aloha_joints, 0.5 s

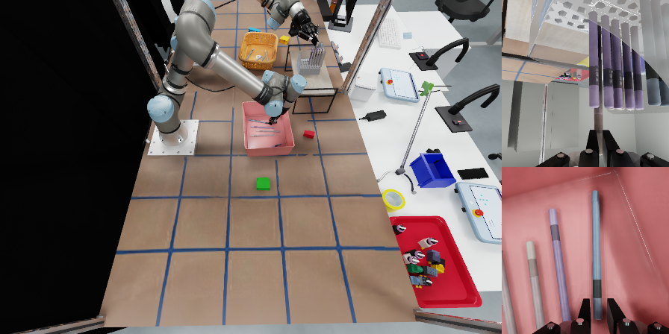R joints 84 -60 99 -110 -87 188, 535 -276 23, -33 9 -94, 25 97 0, 17. L joints -92 -126 -86 -4 37 -150, 760 -4 320, 46 -82 -35, 87 49 0, 7. Camera 420 -1111 979, 0 49 -87, 100 -1 -1
[-1.611, -2.193, -1.496, -0.062, 0.649, -2.627, 0.08, 1.473, -1.041, 1.721, -1.919, -1.517, 3.287, 0.19]

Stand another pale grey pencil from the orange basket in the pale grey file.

[-1.611, -2.201, -1.501, -0.049, 0.649, -2.627, 0.00, 1.473, -1.036, 1.730, -1.933, -1.517, 3.288, 0.20]
